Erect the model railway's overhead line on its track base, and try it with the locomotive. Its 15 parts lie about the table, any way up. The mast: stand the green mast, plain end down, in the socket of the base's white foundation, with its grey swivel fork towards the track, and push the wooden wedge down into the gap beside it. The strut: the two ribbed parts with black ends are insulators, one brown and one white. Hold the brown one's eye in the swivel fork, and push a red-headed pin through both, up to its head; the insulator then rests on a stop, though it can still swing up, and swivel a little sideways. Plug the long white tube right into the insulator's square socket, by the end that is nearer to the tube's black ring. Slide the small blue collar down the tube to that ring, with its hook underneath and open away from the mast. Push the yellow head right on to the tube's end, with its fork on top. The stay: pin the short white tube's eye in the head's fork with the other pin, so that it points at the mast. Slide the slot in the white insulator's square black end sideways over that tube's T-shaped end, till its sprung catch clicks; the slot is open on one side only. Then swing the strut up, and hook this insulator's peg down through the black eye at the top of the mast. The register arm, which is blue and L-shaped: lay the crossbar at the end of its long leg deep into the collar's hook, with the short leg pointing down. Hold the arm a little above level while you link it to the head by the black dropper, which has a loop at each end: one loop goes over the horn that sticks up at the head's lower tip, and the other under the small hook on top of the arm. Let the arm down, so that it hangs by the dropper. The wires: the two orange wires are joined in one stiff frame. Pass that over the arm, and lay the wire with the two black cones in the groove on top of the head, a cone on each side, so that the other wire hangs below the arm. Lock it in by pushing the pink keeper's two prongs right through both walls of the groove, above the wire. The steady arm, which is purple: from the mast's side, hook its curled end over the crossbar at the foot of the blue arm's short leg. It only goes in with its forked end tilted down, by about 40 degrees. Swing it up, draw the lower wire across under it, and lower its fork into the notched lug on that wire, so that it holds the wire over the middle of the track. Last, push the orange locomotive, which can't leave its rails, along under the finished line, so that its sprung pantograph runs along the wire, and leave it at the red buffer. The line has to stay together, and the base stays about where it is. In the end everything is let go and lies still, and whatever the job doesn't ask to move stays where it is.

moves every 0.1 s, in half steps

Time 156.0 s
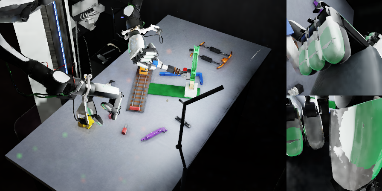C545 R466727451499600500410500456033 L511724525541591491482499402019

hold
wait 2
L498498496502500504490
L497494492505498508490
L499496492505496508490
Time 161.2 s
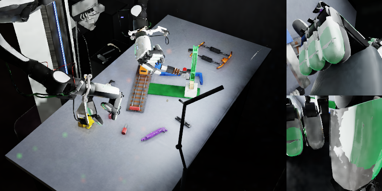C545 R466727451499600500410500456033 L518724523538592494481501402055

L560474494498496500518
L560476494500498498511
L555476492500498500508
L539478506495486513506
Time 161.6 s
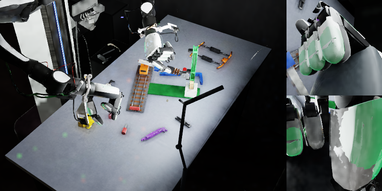C545 R466727451499600500410500456033 L528720521539592493483500401064

L522478520493474525505
L513480531491470529505
L510484533491470531505
L514488537493470529505
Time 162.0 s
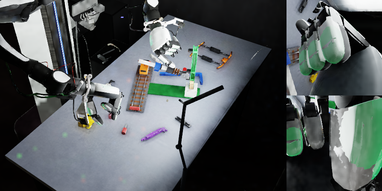C545 R466727451499600500410500456033 L530717526522597493501493400065

L516490538493470529500
L516494540491470527500
L521498542493470527500
L527500545494470521500
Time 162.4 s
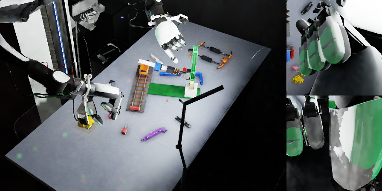C545 R466727451499600500410500456033 L531717532503599490522490403065

L523504544493468525500
L531506543494470519500
L531508543494468521500
L535510543494468519500
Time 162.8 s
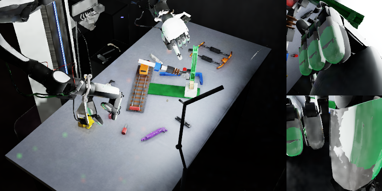C545 R466727451499600500410500456033 L534718538488598483543490410065

L535510541492466521500
L538514538494468517500
L540514536492466517500
L539518530492468515500
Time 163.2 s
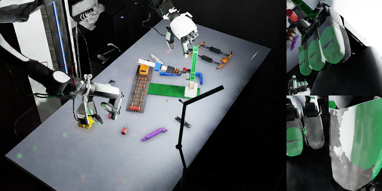C545 R466727451499600500410500456033 L539720543478593472563492423065

L539518524490468515500
L538522518490470515500
L540524514489470513500
L537528504487470513500
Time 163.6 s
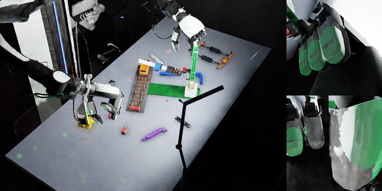C545 R466727451499600500410500456033 L546724546474587457579494440066

L534532496487472513500
L529538487485472514500
L528542479483472514500
L523550471483476512500
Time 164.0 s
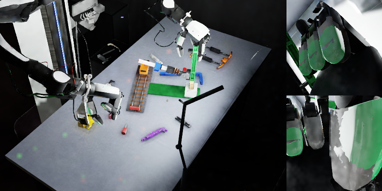C545 R466727451499600500410500456033 L552729544476577440591496458066

L518554464481476512500
L512560461479478510500
L504560459481482510500
L499552468488490505500
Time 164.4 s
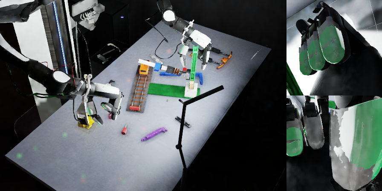C545 R466727451499600500410500456033 L555738538481565426596499474066

L493542469490494505500
L493534473492496503500
L495530476494496503500
L496524480496498502500
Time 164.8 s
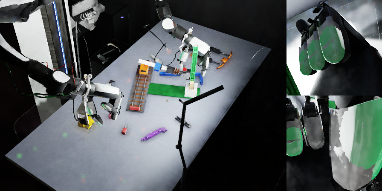C545 R466727451499600500410500456033 L555743534482560422597500477066

L496520484496498502500
L497518486496498500500
L497516488496496500500
L497516488
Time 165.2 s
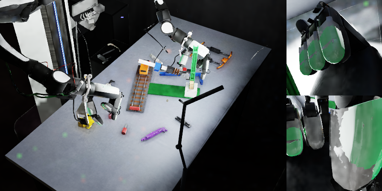C545 R466727451499600500410500456033 L555746531483557420598500479066

L497516488496498502500
L497512492
L498508498
hold
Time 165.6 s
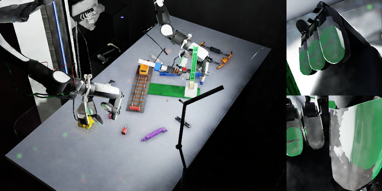C545 R466727451499600500410500456033 L554747530483556419598501480066

hold
hold
L501508488
L497514476
L496512478
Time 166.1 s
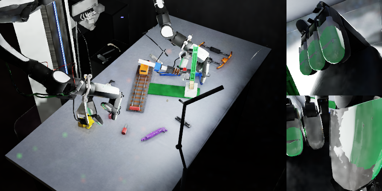C545 R466727451499600500410500456033 L555749529484557419598500481066

L489514477
L491514477
L494512479
L494508485
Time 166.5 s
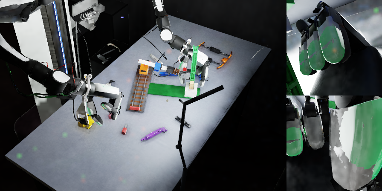C545 R466727451499600500410500456033 L553752526483557419598500480066

L494506485498500500500
L498506484
L498508484
L496510482
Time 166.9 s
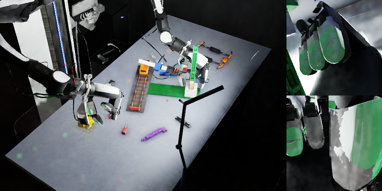C545 R466727451499600500410500456033 L553753524484556419598500480066

L494508485
L497504490
L497500494
hold
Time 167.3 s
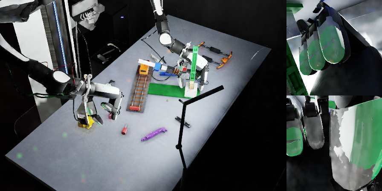C545 R466727451499600500410500456033 L553754523483556419598500480066

hold
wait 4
L500500500500500500476
L500500500500500500476
L500500500500500500483
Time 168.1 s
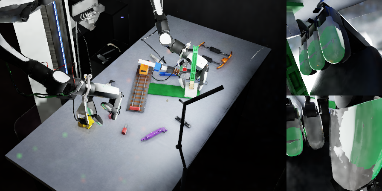C545 R466727451499600500410500456033 L552754522483556419598500480052

L500500500500500500494
hold
hold
hold
L502500500500500498507
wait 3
L496500504
L489502509
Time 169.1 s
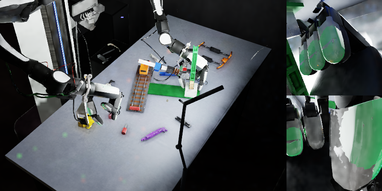C545 R466727451499600500410500456033 L552754523484556419598500480052

L485500512
L479500508
L477500507
L473502507
